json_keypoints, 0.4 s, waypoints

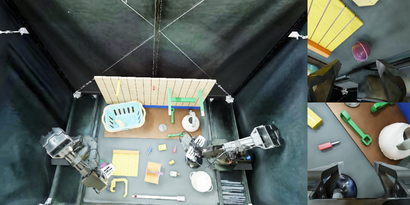R 56 -242 78, 46 23 -86, 76 -60 25, 64. L -116 287 71, 45 23 -86, -66 74 -15, 63. Camera -216 12 1228, 44 -1 -90, 2 -100 2
{"right": {"points": [0.3, -269.2, 180.8, 23.7, -217.3, 67.2, 87.7, -267.1, 88.4]}, "left": {"points": [-170.4, 260.0, 174.3, -143.7, 318.3, 64.6, -89.0, 256.6, 76.8]}}

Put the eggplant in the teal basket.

{"right": {"points": [0.4, -269.2, 180.8, 23.9, -217.3, 67.1, 87.7, -267.3, 88.4]}, "left": {"points": [-169.7, 265.0, 170.1, -141.6, 325.3, 61.8, -87.3, 262.6, 73.4]}}
